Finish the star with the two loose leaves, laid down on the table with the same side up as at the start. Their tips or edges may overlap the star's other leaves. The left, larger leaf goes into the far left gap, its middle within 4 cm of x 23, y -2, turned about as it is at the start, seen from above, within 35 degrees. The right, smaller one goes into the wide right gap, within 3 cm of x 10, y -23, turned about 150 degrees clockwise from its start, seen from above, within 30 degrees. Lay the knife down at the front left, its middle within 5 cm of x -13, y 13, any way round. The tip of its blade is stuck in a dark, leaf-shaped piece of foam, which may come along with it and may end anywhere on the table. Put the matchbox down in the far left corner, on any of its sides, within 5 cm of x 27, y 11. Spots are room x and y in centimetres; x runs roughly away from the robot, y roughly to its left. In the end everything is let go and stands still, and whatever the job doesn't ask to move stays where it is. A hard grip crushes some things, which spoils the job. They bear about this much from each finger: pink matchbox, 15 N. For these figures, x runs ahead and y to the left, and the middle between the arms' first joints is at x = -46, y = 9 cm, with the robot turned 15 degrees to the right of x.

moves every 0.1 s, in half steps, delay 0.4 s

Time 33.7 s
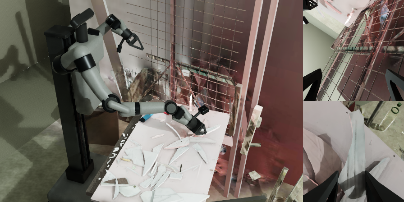C535 R570800614566571525544490411036e453743602 L486729709574562474496542591089e387745747

R500508506
R502498506499498498514
R501498502499498498514
R500500500499498498510
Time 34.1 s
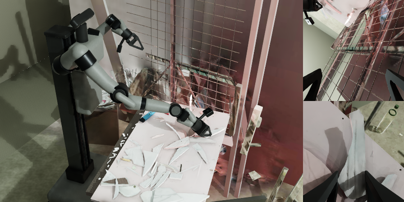C535 R573806615567570523542489410036e460738611 L486729709574562474496542591089e387745747

hold
hold
hold
hold
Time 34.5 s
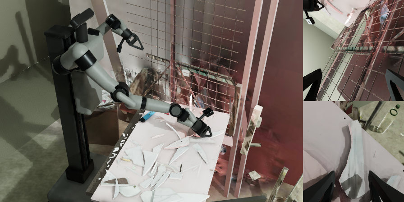C535 R574806616567570524543489410048e460738611 L486729709574562474496542591089e387745747

hold
R500480500499500503500 L496504501500498504467
R498460501 L494508500499496509467
R465458481499492513500 L491512499500494511481e469454509
R429466458495484521500 L489510500500494511500e465446509
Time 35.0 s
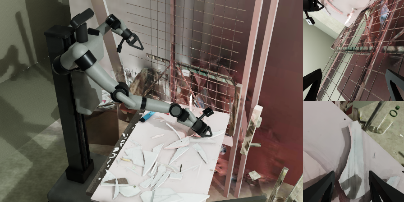C535 R574806616568570524543489410048e459738610 L486729709574562474496542591089e386744747

R394488432491478529500 L485520499501492519500
R381498425490474531500 L481524501498490524500
R378498428489470534500 L470538498493484539500
R382488428486468531500 L463548497488476549500
